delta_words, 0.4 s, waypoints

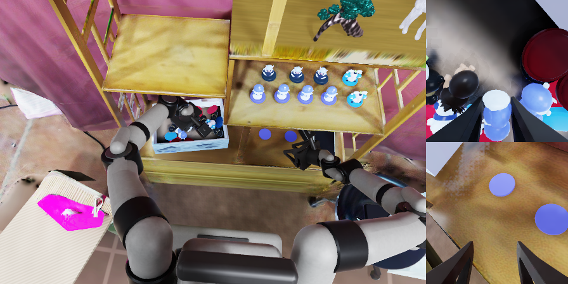R 287 1069 446, -58 65 49, 76 21 61, 43. L -82 1111 556, 2 100 -2, -69 0 -72, 28. Camera 1135, 1 91 41, 100 -1 0

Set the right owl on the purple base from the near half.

R left 36 up 34 near 76 tipnear 4 ccw 15 tipleft 16 close 1 L right 5 up 93 near 13 tipaway 9 cw 14 tipright 8 close 5
